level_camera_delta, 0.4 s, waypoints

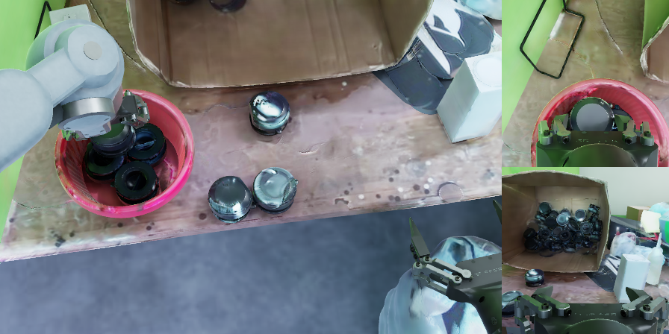R 241 816 329, -21 28 94, 98 0 22, 103. L -196 905 483, -6 96 27, 97 0 25, 69. Camera 967, 0 90 43, 100 0 0

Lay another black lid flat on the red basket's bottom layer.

L518457483500521500499
